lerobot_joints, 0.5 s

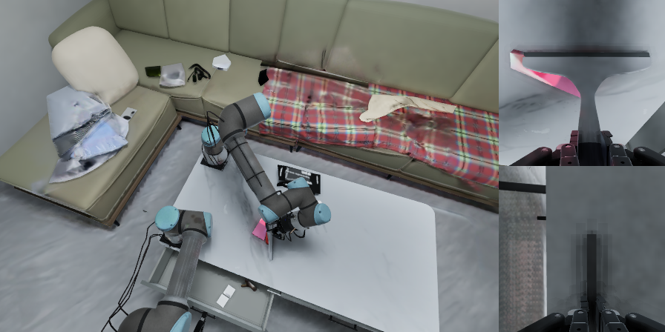R joints 14 -18 72 -56 -77 -89, 276 -574 57, 0 100 -3, 1 3 100, 11. L joints 50 -60 76 -84 -119 130, 459 -126 358, -57 -16 -81, 27 -96 0, 28. Camera 463 -425 1453, -16 46 -87, 94 33 0
{"right_j1.pos": 13.5, "right_j2.pos": -17.8, "right_j3.pos": 71.7, "right_j4.pos": -55.7, "right_j5.pos": -76.5, "right_j6.pos": -89.3, "right_grip.pos": 13, "left_j1.pos": 50.4, "left_j2.pos": -59.8, "left_j3.pos": 76.0, "left_j4.pos": -83.7, "left_j5.pos": -118.8, "left_j6.pos": 130.0, "left_grip.pos": 32}

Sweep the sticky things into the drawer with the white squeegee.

{"right_j1.pos": 13.5, "right_j2.pos": -17.8, "right_j3.pos": 71.7, "right_j4.pos": -55.7, "right_j5.pos": -76.5, "right_j6.pos": -89.3, "right_grip.pos": 0, "left_j1.pos": 49.0, "left_j2.pos": -66.3, "left_j3.pos": 87.9, "left_j4.pos": -97.8, "left_j5.pos": -123.5, "left_j6.pos": 113.5, "left_grip.pos": 0}
